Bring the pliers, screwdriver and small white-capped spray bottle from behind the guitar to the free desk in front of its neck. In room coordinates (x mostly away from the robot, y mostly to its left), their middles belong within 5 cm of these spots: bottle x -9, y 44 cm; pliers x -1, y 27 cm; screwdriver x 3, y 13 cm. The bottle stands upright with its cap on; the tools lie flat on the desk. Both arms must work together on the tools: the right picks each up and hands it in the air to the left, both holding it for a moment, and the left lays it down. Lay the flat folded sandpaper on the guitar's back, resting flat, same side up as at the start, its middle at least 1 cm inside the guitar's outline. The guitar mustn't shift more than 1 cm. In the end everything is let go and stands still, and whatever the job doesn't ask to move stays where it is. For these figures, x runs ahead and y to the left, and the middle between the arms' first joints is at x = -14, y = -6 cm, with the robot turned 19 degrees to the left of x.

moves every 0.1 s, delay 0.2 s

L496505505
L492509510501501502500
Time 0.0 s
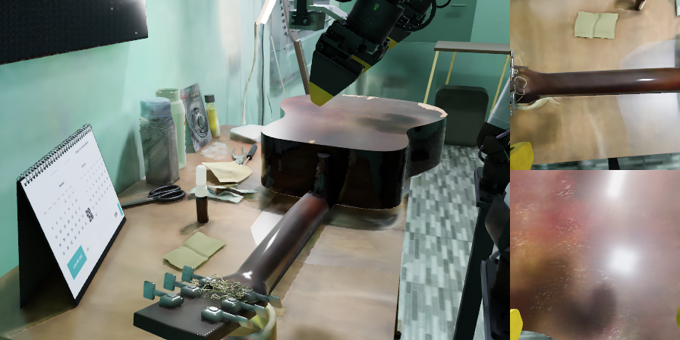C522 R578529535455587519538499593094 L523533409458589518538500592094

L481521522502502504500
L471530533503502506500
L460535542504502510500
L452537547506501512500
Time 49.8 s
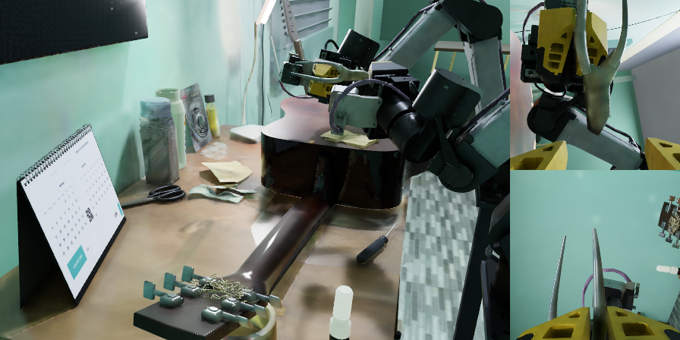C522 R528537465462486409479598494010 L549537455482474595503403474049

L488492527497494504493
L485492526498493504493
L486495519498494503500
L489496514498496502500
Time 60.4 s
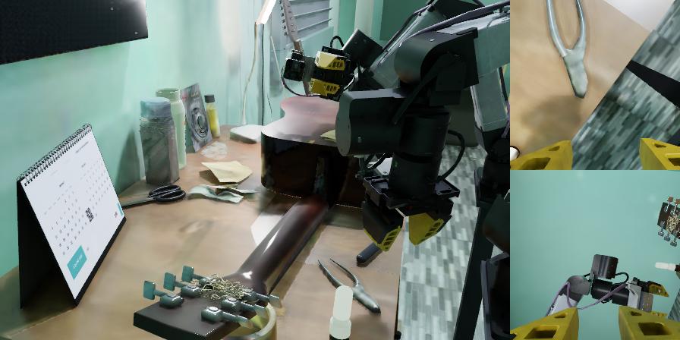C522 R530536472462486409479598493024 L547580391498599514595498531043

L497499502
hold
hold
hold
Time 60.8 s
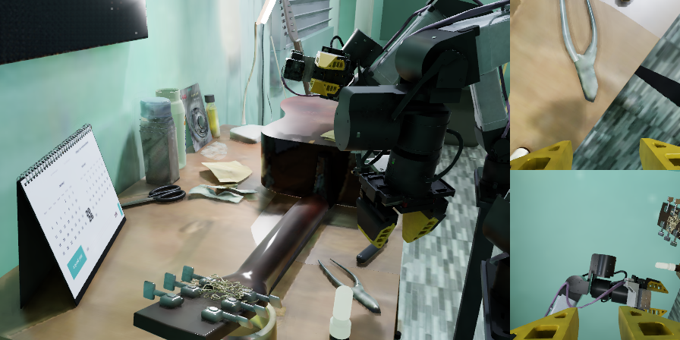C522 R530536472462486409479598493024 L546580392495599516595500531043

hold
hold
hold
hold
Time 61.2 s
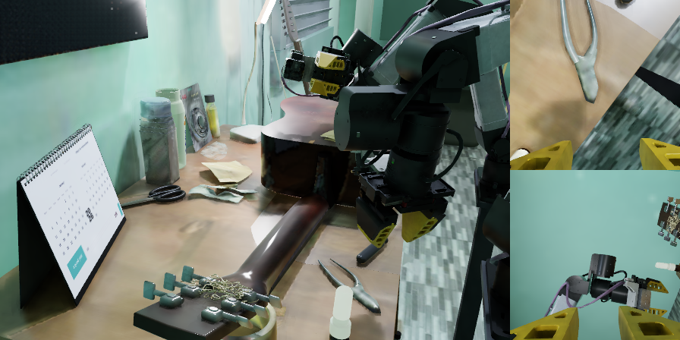C522 R530536472462486409479598493024 L546580392495599516595500531043

hold
hold
hold
hold
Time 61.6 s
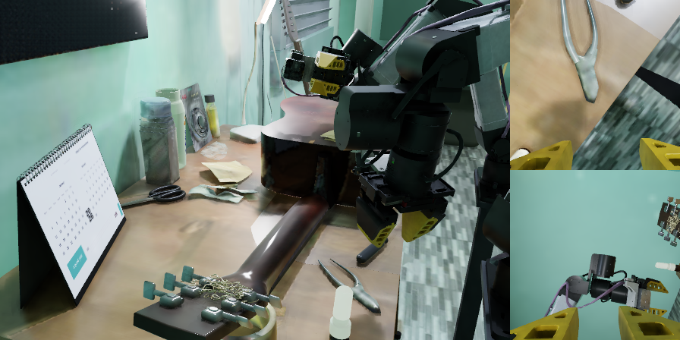C522 R530536472462486409479598493024 L546580392495599516595500531043

hold
hold
hold
hold
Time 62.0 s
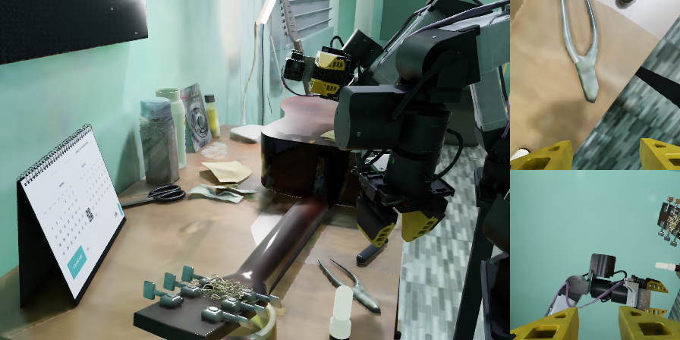C522 R530536472462486409479598493024 L546580392495599516595500531043

done
